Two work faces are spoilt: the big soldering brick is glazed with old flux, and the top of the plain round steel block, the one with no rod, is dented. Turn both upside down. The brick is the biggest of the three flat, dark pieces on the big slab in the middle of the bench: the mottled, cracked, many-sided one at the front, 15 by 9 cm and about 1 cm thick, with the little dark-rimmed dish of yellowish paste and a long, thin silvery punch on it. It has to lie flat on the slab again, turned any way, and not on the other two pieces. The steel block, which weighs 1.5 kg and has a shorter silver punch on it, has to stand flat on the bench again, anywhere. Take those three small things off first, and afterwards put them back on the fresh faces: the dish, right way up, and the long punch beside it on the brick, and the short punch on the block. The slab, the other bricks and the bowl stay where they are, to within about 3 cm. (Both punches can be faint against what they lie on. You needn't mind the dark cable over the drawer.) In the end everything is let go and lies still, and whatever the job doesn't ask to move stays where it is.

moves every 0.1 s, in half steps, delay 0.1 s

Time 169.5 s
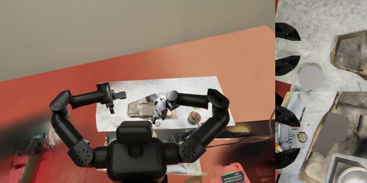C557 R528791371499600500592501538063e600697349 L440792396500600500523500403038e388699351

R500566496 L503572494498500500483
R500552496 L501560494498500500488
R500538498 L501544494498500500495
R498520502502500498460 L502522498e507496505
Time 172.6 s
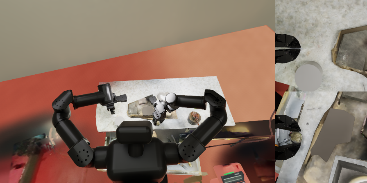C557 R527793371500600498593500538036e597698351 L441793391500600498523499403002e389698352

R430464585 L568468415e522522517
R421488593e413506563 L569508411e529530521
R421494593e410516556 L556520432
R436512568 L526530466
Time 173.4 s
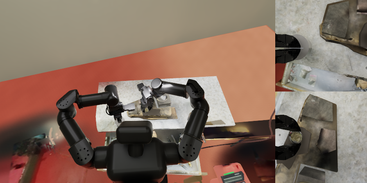C557 R507790396500600500592500538036e574698366 L455793374501600499523499403002e394701355

R498506498 L496498502
hold
hold
hold
R498500500500500500524 L500498500500502500515
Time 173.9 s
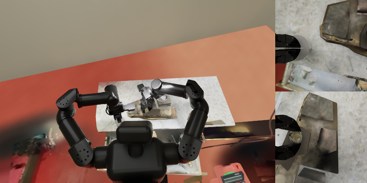C557 R506792395500600500592500538036e574699366 L455793374500600500523500403002e394698356

R498498500500500500524 L500496500500500500515
R500496500500500500519 L500496502500500500512e504468501
R500496500500500500508 L500496502500500500505e506460501
R500474496 L492468503
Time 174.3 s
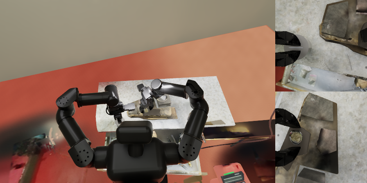C557 R506791395500600500592500538057e574698366 L455793374500600500522500403015e394694355

R499452494 L496444497
R487460459502496500494 L471422494500500500521
R474480425502492500494 L446414489502500500521e451426450
R470502405498490502491e517514494 L430424487502498498539e437432433
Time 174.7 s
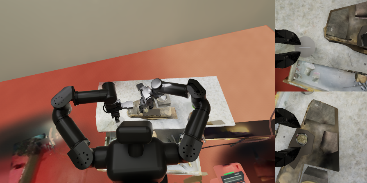C557 R505785390501600501592499539056e576696365 L451781372499600499522499402025e391687352

R475512412500492502493e512520497 L424436485502500500529
R481514432500494500493 L437454484500500500530
R485510447498494500500 L460466487502500498517
R495506474 L483484492502500498510e484476472
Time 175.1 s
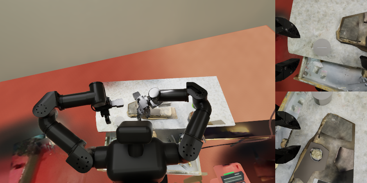C557 R499787374500600501590500543046e578698364 L436769369500600500522500403066e380679340

R499504488 L496494497e499478488
hold
hold
L504500498
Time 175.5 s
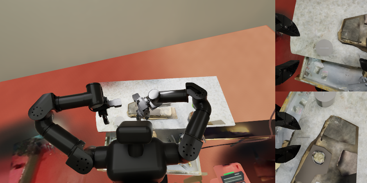C557 R499788373500600500590500544046e578699364 L435768369500600501522501403069e378677337

L504500498
L502500498
hold
hold
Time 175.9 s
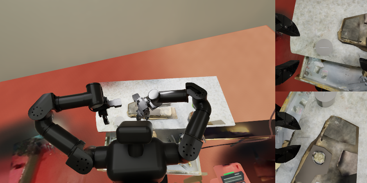C557 R499788373500600500590500544046e578699364 L436768369500600500522500402069e378677337

hold
R502520500500500500489
R502540500500500500489
R500558496498500500479
